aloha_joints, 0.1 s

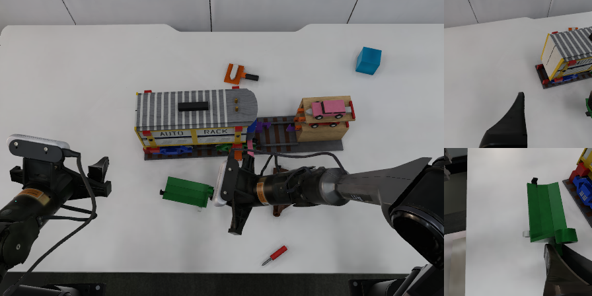R joints 43 108 -38 -60 -26 31, 212 16 90, 12 69 -71, 98 -21 -4, 7. L joints -9 46 -21 -7 18 8, 244 260 235, 75 -15 -64, -19 -98 1, 77. Camera 11 5 845, 38 0 -92, -2 -100 -1
[-0.157, 0.807, -0.360, -0.126, 0.319, 0.139, 0.78, 0.748, 1.882, -0.664, -1.048, -0.459, 0.532, 0.07]

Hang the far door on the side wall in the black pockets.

[-0.157, 0.807, -0.360, -0.126, 0.319, 0.139, 0.79, 0.824, 1.776, -0.796, -0.962, -0.255, 0.276, 0.00]
